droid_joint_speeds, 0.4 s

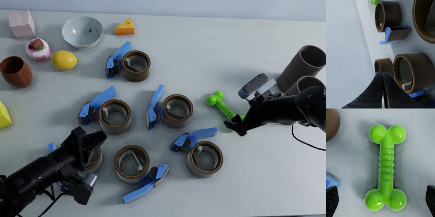R joints -10 94 -46 40 36 -77, 330 -273 70, 37 32 -87, 62 -78 -3, 99. L joints -40 74 -9 6 -37 89, 228 97 130, 67 -64 -36, -24 28 -93, 1. Camera 8 5 704, 46 -8 -88, -2 -100 9

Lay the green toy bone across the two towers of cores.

[0.02, -0.01, 0.00, -0.02, -0.01, 0.03, 0.00, -0.02, 0.01, 0.01, -0.04, -0.02, 0.02, 0.98]
